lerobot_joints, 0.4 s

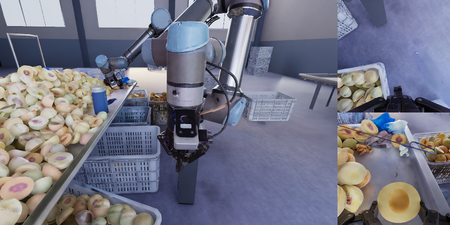R joints -266 -63 105 -127 -130 -83, 569 -306 478, -2 -64 -77, -100 2 0, 70. L joints 150 -105 135 -120 -90 -2, 50 656 520, 1 1 -100, -89 46 -1, 0. Camera 62 991 804, 5 -92 -38, -100 -6 1
{"right_j1.pos": -266.3, "right_j2.pos": -63.2, "right_j3.pos": 105.0, "right_j4.pos": -127.3, "right_j5.pos": -130.2, "right_j6.pos": -82.8, "right_grip.pos": 79, "left_j1.pos": 150.1, "left_j2.pos": -104.9, "left_j3.pos": 135.2, "left_j4.pos": -120.3, "left_j5.pos": -90.1, "left_j6.pos": -1.8, "left_grip.pos": 0}

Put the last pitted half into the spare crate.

{"right_j1.pos": -266.1, "right_j2.pos": -63.5, "right_j3.pos": 104.8, "right_j4.pos": -126.6, "right_j5.pos": -130.7, "right_j6.pos": -82.5, "right_grip.pos": 78, "left_j1.pos": 150.1, "left_j2.pos": -104.9, "left_j3.pos": 135.2, "left_j4.pos": -120.3, "left_j5.pos": -90.1, "left_j6.pos": -1.8, "left_grip.pos": 0}
